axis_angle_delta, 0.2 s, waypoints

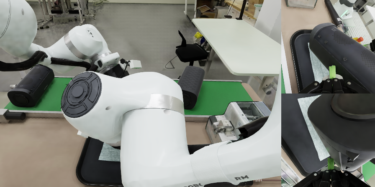R 297 -3 122, 44 -23 -87, 84 -24 49, 0. L 423 25 122, -61 -50 -62, -79 29 54, 0. Camera -51 -4 576, 79 -1 -62, 0 -100 1

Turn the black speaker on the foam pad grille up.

right position: 1.1 1.0 -0.4; rotation: -0.86 -0.23 -0.46 9.9; gripper: 0.0
left position: -0.9 -0.4 -0.9; rotation: -0.85 0.00 -0.53 10.1
